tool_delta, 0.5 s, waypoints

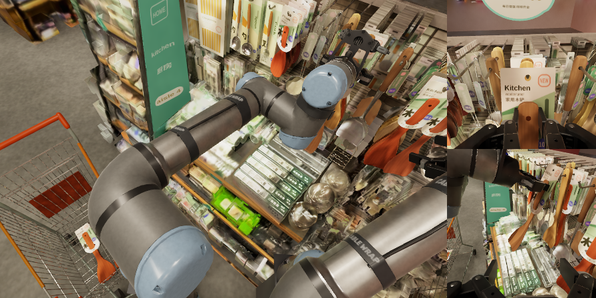R 445 468 315, -44 53 72, 86 1 51, 88. L 360 465 588, 55 41 73, 79 3 -61, 30. Camera 1884, 1 84 55, 100 -1 0

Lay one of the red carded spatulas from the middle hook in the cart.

R500500500 L488499463500500500471
